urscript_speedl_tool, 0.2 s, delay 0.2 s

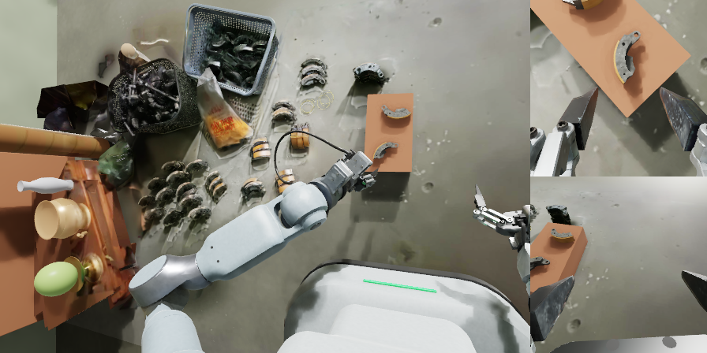R 201 763 -4, -14 59 79, 99 0 17, 101. L -76 851 44, 35 87 35, 71 0 -71, 58. Camera 991, -41 91 1, 91 41 0

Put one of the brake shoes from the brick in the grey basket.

speedl(in_tool([0.000, 0.000, 0.000, 0.00, 0.00, 0.00]), a=5) # right
rq_move(0) # right
speedl(in_tool([0.003, -0.008, 0.106, -0.01, 0.00, -0.01]), a=5) # left
rq_move(110) # left
